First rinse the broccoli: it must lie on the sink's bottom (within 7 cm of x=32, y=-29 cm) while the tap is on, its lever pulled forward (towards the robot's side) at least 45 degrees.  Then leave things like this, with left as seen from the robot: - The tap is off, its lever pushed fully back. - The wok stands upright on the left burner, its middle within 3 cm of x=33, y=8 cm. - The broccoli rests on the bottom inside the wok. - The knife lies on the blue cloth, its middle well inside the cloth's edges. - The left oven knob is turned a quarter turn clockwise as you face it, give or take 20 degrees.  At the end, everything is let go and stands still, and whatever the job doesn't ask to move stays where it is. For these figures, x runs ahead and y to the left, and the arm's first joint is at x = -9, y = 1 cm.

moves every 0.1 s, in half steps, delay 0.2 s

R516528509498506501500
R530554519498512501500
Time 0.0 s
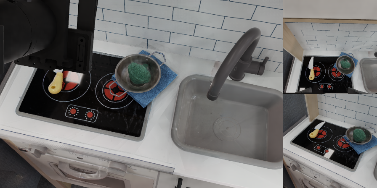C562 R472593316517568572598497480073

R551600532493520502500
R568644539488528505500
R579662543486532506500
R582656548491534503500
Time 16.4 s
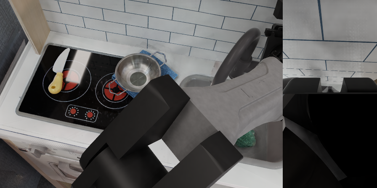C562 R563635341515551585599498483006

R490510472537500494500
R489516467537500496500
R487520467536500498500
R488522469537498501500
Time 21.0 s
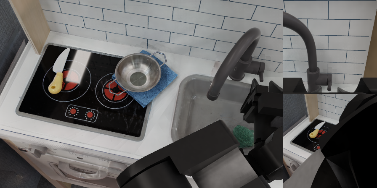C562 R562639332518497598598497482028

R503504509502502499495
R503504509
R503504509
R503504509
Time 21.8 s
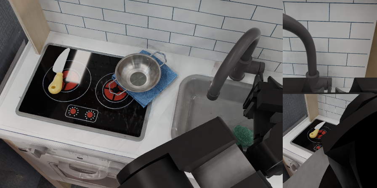C562 R562639334519495598598496481022

hold
hold
hold
hold
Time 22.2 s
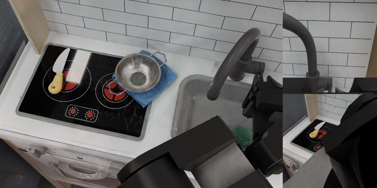C562 R562639334519495598598496481022

hold
R501502498500500500495
R501502498500500500495
R501502498500500500491
R501502498500500500493
R501502498500500500495
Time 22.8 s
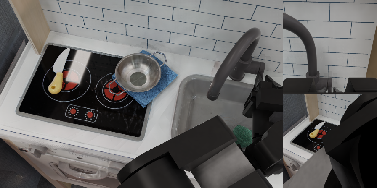C562 R562639334519495598598496481015

R501500498500500500495
R500500500500500500495
R501500498500500500495
R501500498500500500495
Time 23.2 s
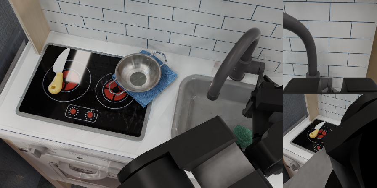C562 R562639334519495598598496481006

R500500500500500500495
R500492506489500503505
R501484511477500506500
R506478516466500509500
R506474523459502513500
R508474530457502510500
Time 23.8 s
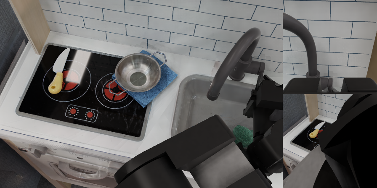C562 R562639334518499598598497482006

R511472534457504504500
R511476539459504498500
R510488536457508496500
R507508519458510502500
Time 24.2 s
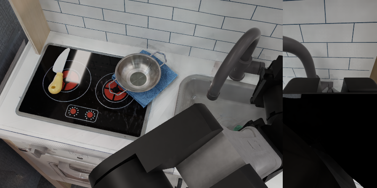C562 R562634338513517598599502486006

R505514506458508506500
R502514501462506507500
R503514505467506505500
R504514507475504501500
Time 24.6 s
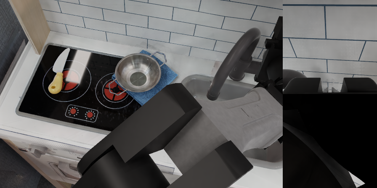C562 R564633343515533593599500485005

R505514510478502497500
R505512510485502495500
R505512510490502493500
R503512503492502491500
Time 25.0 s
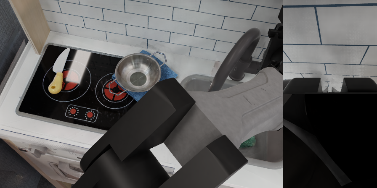C562 R564633343513544589599503484005

R503510497492502493500
R503510497492502493521
R503510497492502493521
R501510498493502494514
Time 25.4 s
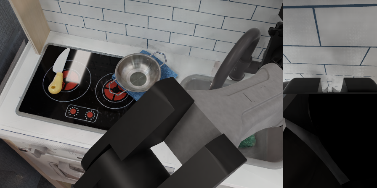C562 R564633343514546588599502484008

R496508499495500496500
R494506498
R492504498
R493504496
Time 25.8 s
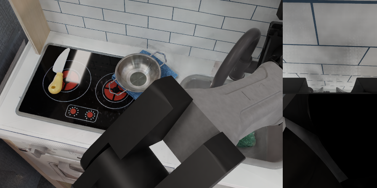C562 R565634343517548586598498482026

R495504496
R497488497
R499472498
R498468479497500503500
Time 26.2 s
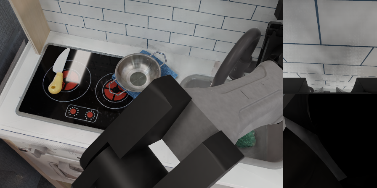C562 R565634343517548586598498482026

R499460462498502501500
R497466432494506498500
R495472405492508498500
R490488382484520499512
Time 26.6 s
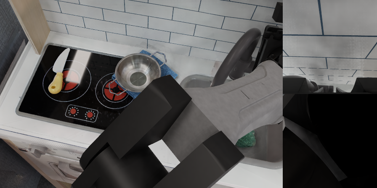C562 R562637339514553583598501483026

R487506377475532501512
R474522386465546506525
R467530396457554510516
R470526412459556511522
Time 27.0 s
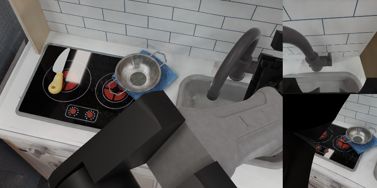C562 R558640322520563575596503472042

R473522423464554510510
R484506443474544505511
R494494458483534501500
R503480478494522498500
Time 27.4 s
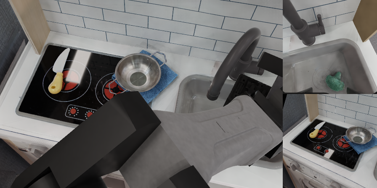C562 R551649308529580553587500451070

R507470492501514496500
R506468500504508495500
R506468502506506495500
R505468504506504495500
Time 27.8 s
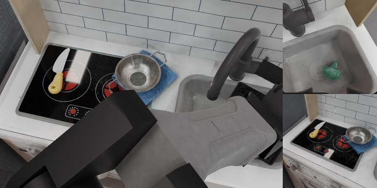C562 R550651304532584544582498443070

R505468506506504495500
R505470504506504495500
R503482503
R502496501
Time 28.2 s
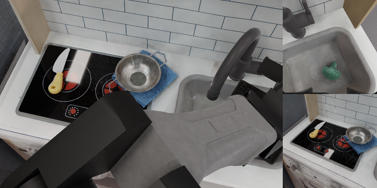C562 R551649304534583545582498442070

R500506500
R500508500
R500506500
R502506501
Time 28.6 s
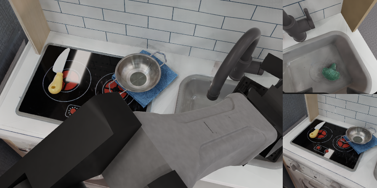C562 R551646305535582545581498441070

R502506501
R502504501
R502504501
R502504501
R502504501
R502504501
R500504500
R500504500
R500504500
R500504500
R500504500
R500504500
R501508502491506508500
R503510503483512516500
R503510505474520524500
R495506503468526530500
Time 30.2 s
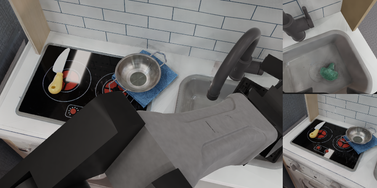C562 R552648305535583544580498440070

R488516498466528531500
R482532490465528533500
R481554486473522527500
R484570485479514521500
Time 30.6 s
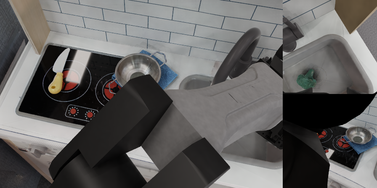C562 R556649309530590530574498433070

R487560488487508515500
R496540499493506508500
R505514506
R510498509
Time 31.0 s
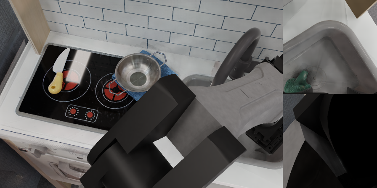C562 R553662307521596518570498428070

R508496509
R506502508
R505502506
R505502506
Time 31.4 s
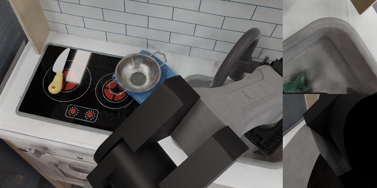C562 R554663308521596518569498428070

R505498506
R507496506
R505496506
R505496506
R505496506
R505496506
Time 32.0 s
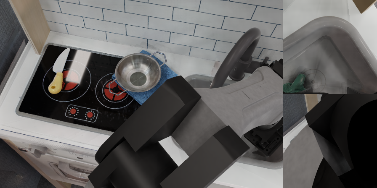C562 R554664308521596518569498428070

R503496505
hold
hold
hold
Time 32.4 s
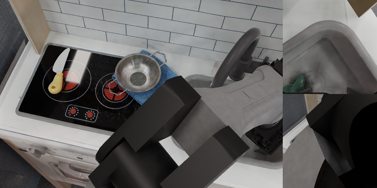C562 R555663309522596519569498427070

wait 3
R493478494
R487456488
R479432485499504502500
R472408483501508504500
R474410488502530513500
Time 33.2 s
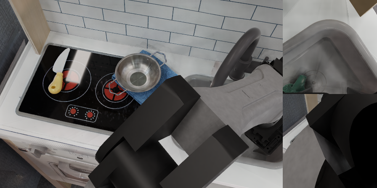C562 R554662308521596517568498427070

R477424493501550523500
R482448497501554525500
R477474493500552529500
R466506481496546534500
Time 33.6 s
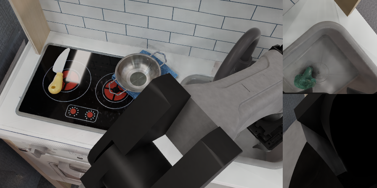C562 R553650310520597517556503417070

R463518476493544538500
R468512480496544534500
R474498488497542530500
R478490491500542527500
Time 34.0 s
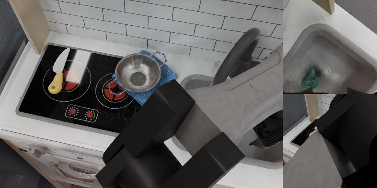C562 R551651310512599511539506408070

R483490495500542527500
R479494494500554534500
R476498495500564542500
R459496519502558536500
